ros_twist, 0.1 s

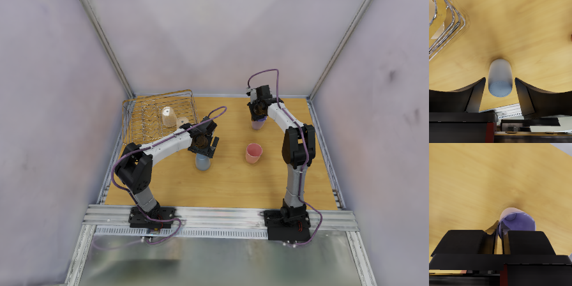R 508 -179 93, 52 20 -83, 38 -92 1, 5. L 283 83 97, 35 -13 -93, -32 -95 1, 73. Camera -170 16 945, 52 1 -86, 3 -100 0

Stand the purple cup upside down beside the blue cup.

right_twist: {linear: {x: -0.001, y: -0.008, z: 0.105}, angular: {x: 0.16, y: 0.05, z: -0.04}}
right_gripper: {position: 0.000}
left_twist: {linear: {x: -0.011, y: 0.009, z: 0.105}, angular: {x: 0.03, y: 0.04, z: 0.00}}
left_gripper: {position: 0.073}
